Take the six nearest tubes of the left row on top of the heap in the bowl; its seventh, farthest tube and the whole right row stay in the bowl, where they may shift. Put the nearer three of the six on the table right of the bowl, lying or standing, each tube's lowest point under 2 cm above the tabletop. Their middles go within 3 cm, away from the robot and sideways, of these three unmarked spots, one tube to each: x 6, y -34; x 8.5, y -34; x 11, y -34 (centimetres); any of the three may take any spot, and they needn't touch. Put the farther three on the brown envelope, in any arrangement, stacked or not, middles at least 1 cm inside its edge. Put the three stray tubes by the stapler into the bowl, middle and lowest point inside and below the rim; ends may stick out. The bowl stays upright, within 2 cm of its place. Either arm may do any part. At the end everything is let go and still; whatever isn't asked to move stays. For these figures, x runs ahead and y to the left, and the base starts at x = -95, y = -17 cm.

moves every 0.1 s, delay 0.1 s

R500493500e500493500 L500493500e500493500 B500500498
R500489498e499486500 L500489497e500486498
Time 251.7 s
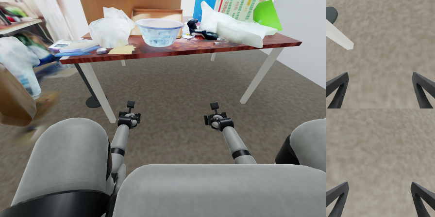C545 R589658383516566573597476500089e577602267 L444656385485566574598521501089e456602269

R499483498e499480500 L500484497e500481498
R499479499e500478500 L501480498e500478499
R500479499e500478500 L501480498e500478498
R500480498e500478499 L500480497e500478498
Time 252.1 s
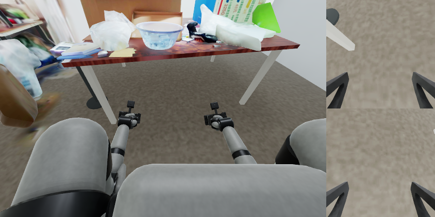C545 R588655383517566573597476500089e575600267 L442653385485566574598521501089e454600269

R500480498e499478499 L500480497e500478499
R500479499e500478500 L500480498e500478499
R500478499e500478500 L500479499e500478499
R500479499e500478500 L501480498e500478499
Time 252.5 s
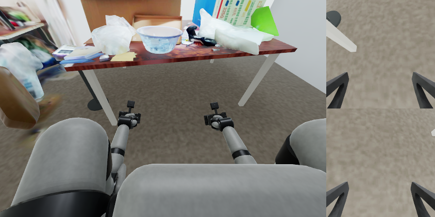C546 R589659381517566573597476500089e575604265 L443657384485566574598521501089e455604267

R500479499e499478500 L501481497e500478499
R500479499e499478500 L500480498e500478499
R499479499e500478500 L500480498e500478499
R499479499e500477500 L501481498e500478499
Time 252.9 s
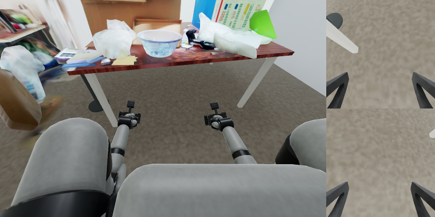C546 R588658382516566573597476500089e575603266 L443656384485566574598521501089e455603268

R500479499e500477500 L501480498e500478499
R500478499e500478500 L500479498e500478498
R500478500e500478500 L500480498e500478499
R500479500e499478500 L500481497e500478499
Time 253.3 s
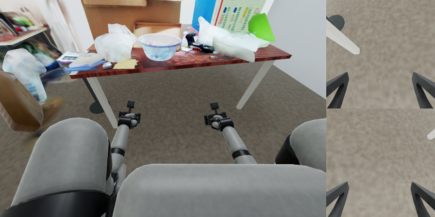C546 R587657381516566573597476500089e574602264 L442655383485566574598521501089e454602266

R500479499e499478500 L500480498e500478499
R499479499e500478500 L500480498e500478499
R499479499e500478500 L501480498e500478499
R500479499e500478500 L501480498e500478499
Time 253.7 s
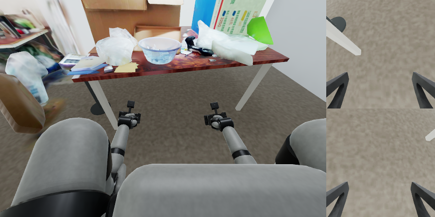C545 R590654384516566573597476500089e577599268 L444652386485566574598521501089e457599269

R500479499e500478500 L500480498e500478499
R500479499e500477500 L500480497e500478499
R500478499e500477500 L501481497e500478499
R500478499e500478500 L500480498e500478499
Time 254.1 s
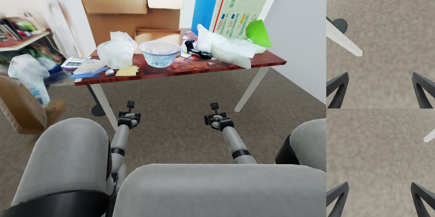C546 R588657382516566573597476500089e575602266 L442655384485566574598521501089e455602268

R500479499e499478500 L500479498e500478499
R500479500e499478500 L501480498e500478499
R499479500e500478500 L500480498e500478499
R499479499e500478500 L500480498e500478499
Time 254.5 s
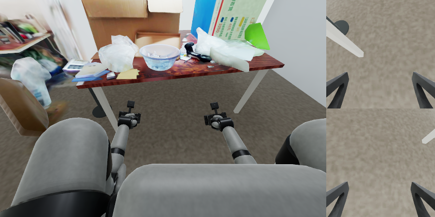C546 R584657384517566573597476499089e570602267 L438655387486566574598521500089e449602270

R500479499e500478499 L501480498e500478499
R500479499e500478500 L500480498e500478499
R500479499e500478500 L500480498e500478499
R500478499e500478500 L501480498e500478499
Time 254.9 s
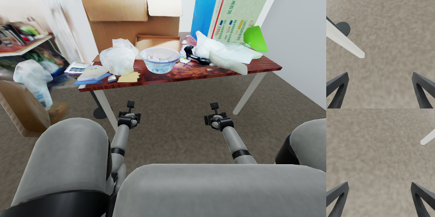C545 R588656382516566573597476500089e575601265 L442654384485566574598521501089e455601267

R500479499e500478500 L500480498e500478499
R500478500e500477500 L500480498e500478499
R500478500e500477500 L501480498e500478499
R500478499e500478500 L501480498e500478499
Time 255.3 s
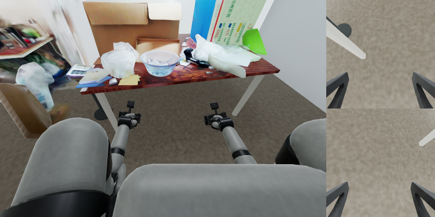C546 R586654381516566573597476500089e573599265 L440652384485566574598521501089e453599267

R499479499e499478499 L500480498e500478499
R499479499e499478500 L500480498e500478499
R500485500e500484500 L500487498e500485499
R500492500e500491500 L500494498e500492499
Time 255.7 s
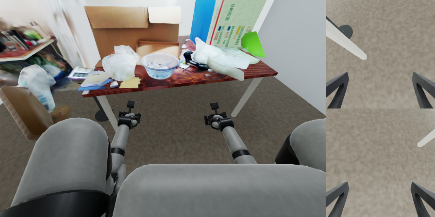C546 R594661383516566573597476501089e581607267 L448659385485566574598521502089e461607268

R500497500e500497500 L501499498e500497499
Re500498500 L501501498e500499499
Re500499500 L500501497e500499499
hold
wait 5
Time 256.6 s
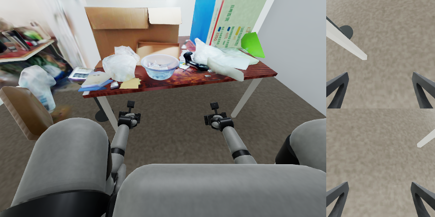C546 R587658382517566573597476500089e574603265 L441656385485566574598521501089e453603267

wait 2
R494493498498497499500 L498494499498503501500
R488487496497493498500 L496489497496506502500
R477475494494486497495 L489477496493511504495
R471469490491482495495 L486470494490514505495
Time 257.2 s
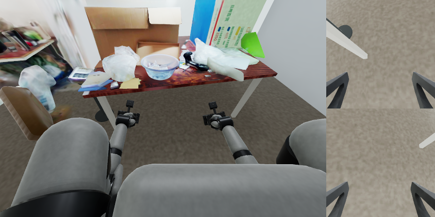C546 R581654379511570570596474511087e577601265 L440654382490571570597522491087e446600267

R466462489491479494494 L481459496489517507494
R465458490491478494494 L479454498489519508494
R465458489490478494494 L479454496488520508494
R465457489489478494494 L477456494488519508494
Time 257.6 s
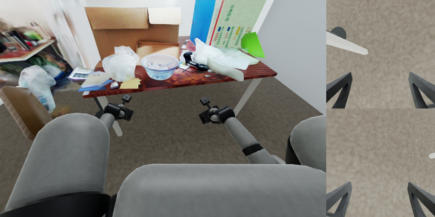C546 R565641374496580560585471544078e589593268 L434639379501581558589527462078e430587269

R465456490490477493494 L477455494488519508494
R465454492491477493494 L477455494488519508494
R465454491490478494494 L477452495488519508494
R465453491490478494494 L476451496489519509494
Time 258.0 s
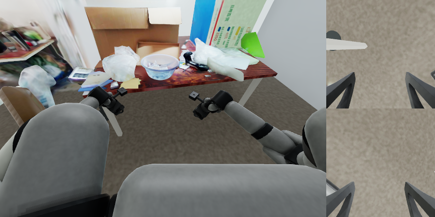C546 R548626368486590542563475573069e596574280 L429624375508591540571523433068e416565272

R465453492491478493494 L473451496489518509494
R466453492491478493494 L472453495489517509494
R467454493490479493494 L474453496489518509494
R462452493491478494494 L475453496489518508494
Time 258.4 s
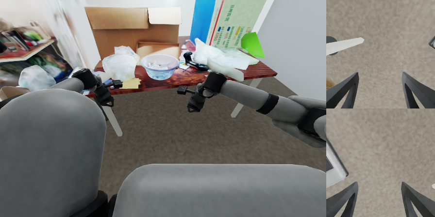C546 R535610362485596522535485593059e595551292 L421608372506598521546516413058e411546274

R459453493492478495494 L476456495489517507494
R462456492492479495494 L478458495490516507494
R470464494493483496494 L482466495492513506494
R475470495494486496494 L485473496493510505494
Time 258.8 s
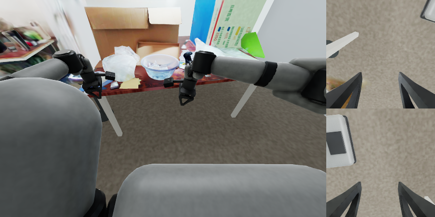C546 R519595358487599505505496600050e587533299 L414594369501600505523505403048e412537276

R484480496496491497494 L489481498495507504494
R488487496497494498494 L493485500497504503494e505482504
R495494498499497499495 L498491501e504484503
R499498500 L498490504
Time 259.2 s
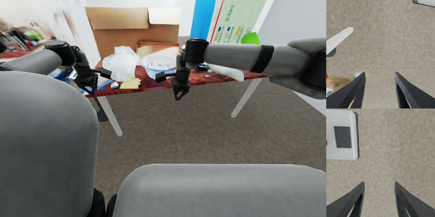C546 R514590357489599499496501600041e582526301 L410591367496600496516497401040e413533277

L499492505
L499495504
L499496503
L499496503
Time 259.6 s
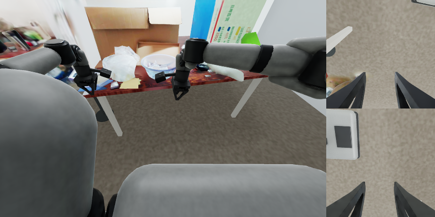C546 R514590357489599499496500600041e582526301 L410590367496600498516498401040e413532277

L500495503
L500496502
L500497501
hold
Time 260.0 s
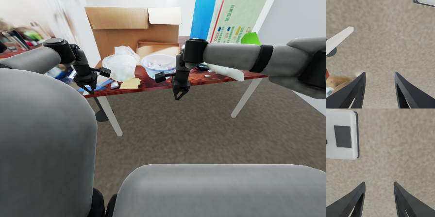C546 R514590357489599499496500600041e582526301 L410589368496600498516499401040e413531277

hold
B505500500
B510501501
B515501501
B518501501
B519501501
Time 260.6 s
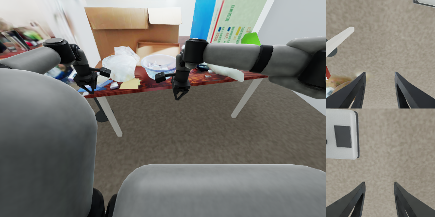C546 R515590358489599499496500600041e582526302 L410589369496600499516499401040e413531278

B519501501
B519502500
B519502500
B519502501
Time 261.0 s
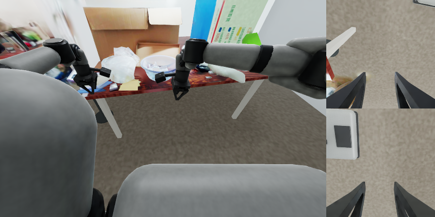C546 R513591358489599499496500600041e581527302 L409590369496600499516499401040e412533278

B519502501
B519502501
B518502501
B518502501
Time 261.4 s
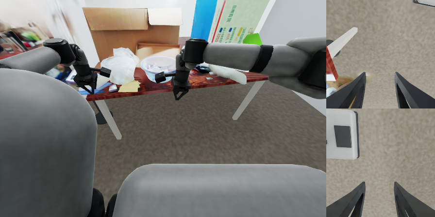C544 R518589363489599499494500600041e586525308 L413588372496600498517499402040e417530281

B518502501
B519502500
B519502501
B519502501
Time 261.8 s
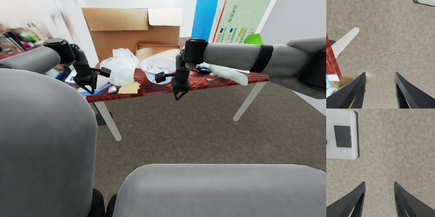C546 R518589362489599499495500600041e586525307 L414588372496600499517499401040e417531281

B519502501
B519502501
B519502501
B519502501
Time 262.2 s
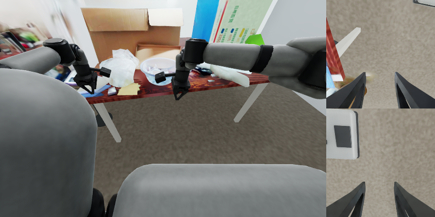C546 R514593353489599499495500600041e582530298 L409592364496600499517499401040e413535272

B519502501
B519502501
B519501501
B519501501
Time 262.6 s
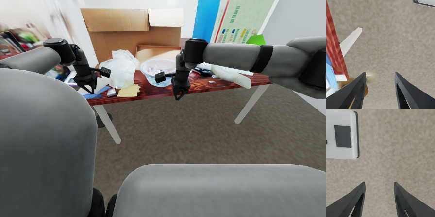C546 R515590357489599499496500600041e583526301 L411589368496600499516499401040e414532277

B519502501
B519502501
B519502502
B519502502
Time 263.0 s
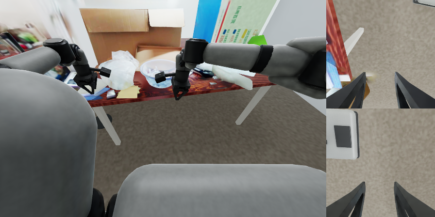C546 R516592357489599499494500600041e585528302 L412591367496600498518499402040e416533276

B519502501
B519502501
B519502501
B519502501
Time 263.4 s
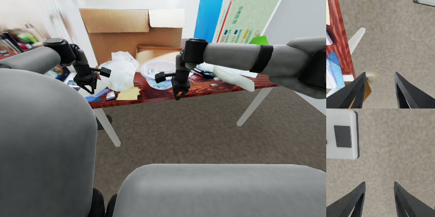C546 R516595354489599499494500600041e584531299 L412594364496600499517499402040e416536273

B518502501
B518502501
B518502501
B519502501
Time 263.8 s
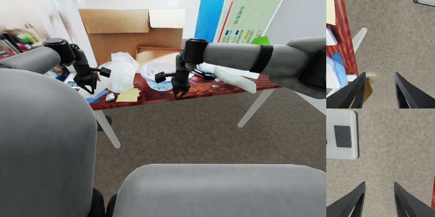C546 R514588360489599499495500600041e582524305 L410587371496600499517499401040e413529280

B519502501
B519502501
B519502501
B519502501
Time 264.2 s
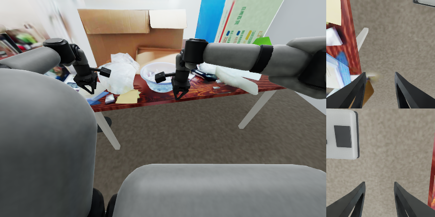C546 R516587357489599499495500600041e584524301 L412587367496600499517499401040e415529276

B519502501
B519502501
B519502501
B519502501
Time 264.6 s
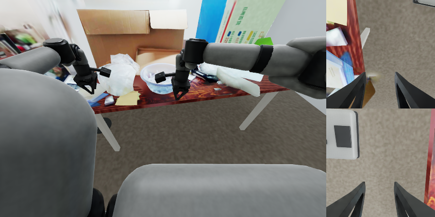C547 R514593356489599499495500600041e582529301 L410592367496600499517499401040e413535276

B519502502
B519502502
B519501501
B519501501
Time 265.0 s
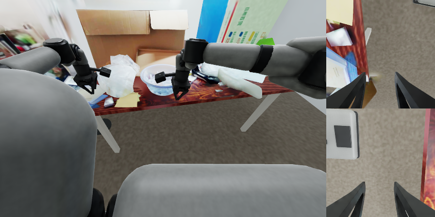C545 R516592361489599499494500600041e585528306 L412591370496600498518499402040e416533279

B519502501
B519502501
B519502501
B519502501
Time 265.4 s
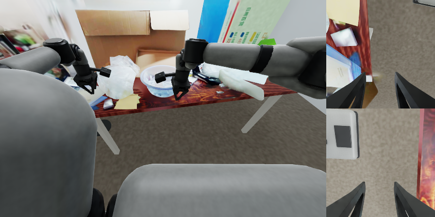C546 R516591357489599499496500600041e583527301 L412590368496600499516499401040e415532277

B519502501
B519502501
B519502501
B518502501
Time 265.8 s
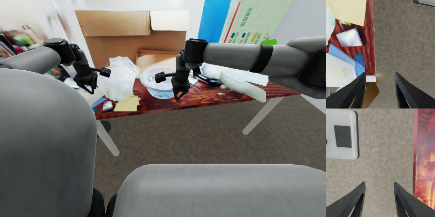C546 R516591359489599499495500600041e584528304 L411590369496600499517499402040e415533278

B518502501
B518502502
B519502501
B519502501
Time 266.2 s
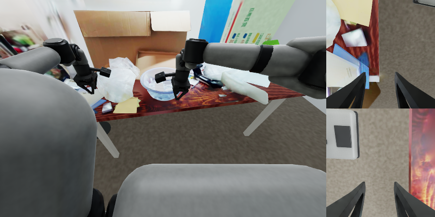C546 R515590358489599499496500600041e583527302 L411590370496600499516499401040e414532279

B519502501
B519502501
B519502501
B519502502
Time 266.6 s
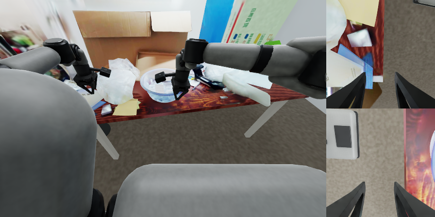C546 R515589359489599499494500600041e583525304 L410588369496600499517499402040e414531278

B519502501
B519502501
B519502501
B519501501
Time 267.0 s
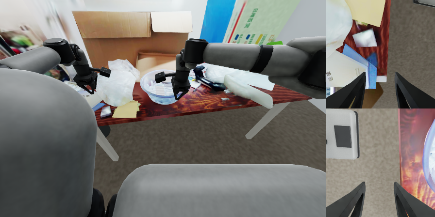C546 R515592358489599499495500600041e583528303 L411591369496600499516499401040e414534278

B519501501
B519502501
B519502501
B519502501
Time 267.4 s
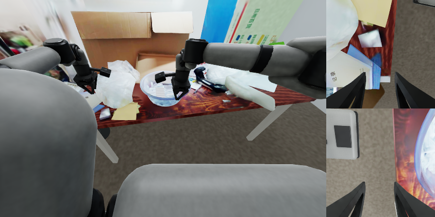C546 R518595355489599499496500600041e585531299 L414594367496600499516499401040e417536276

B519502502
B519502501
B519502501
B519502501
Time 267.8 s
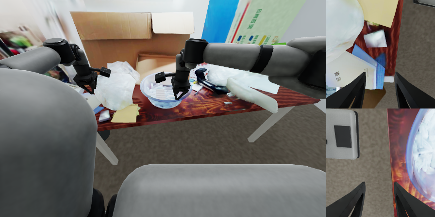C545 R514589360489599499493500600041e582526305 L409588369496600498518499402040e414531278

B519502501
B519502502
B519502501
B519502501
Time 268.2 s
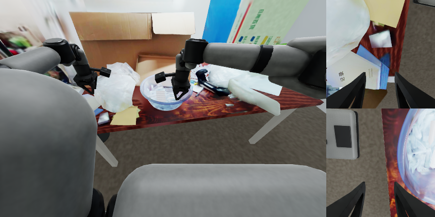C546 R517592358489599499495500600041e585528302 L413591368496600499517499401040e416533277

B519502501
B519502501
B519502501
B518502501
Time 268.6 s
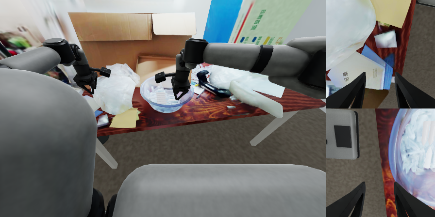C546 R515590353489599499495500600041e583526298 L411589363496600499517499401040e414532272

B518502501
B518502501
B519502501
B519502502
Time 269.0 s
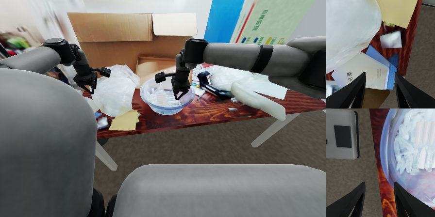C546 R516589359489599499495500600041e583526304 L411588370496600499516499401040e415531279

B519501502
B519501501
B519502501
B519502501
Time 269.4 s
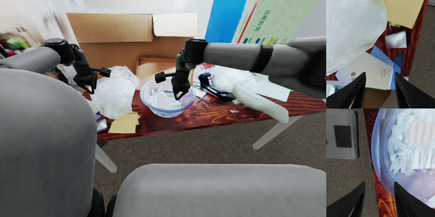C546 R517592357489599499495500600041e585528301 L413591367496600499517499401040e416533276

B519502501
B519502501
B519502501
B519502501
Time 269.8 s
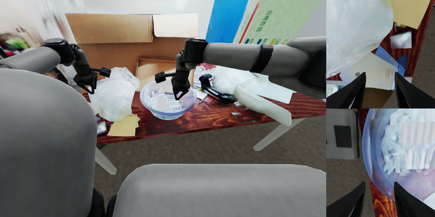C546 R516593357489599499495500600041e584529301 L412592367496600499517499401040e415534276

B519502501
B519502501
B519502501
B519502501
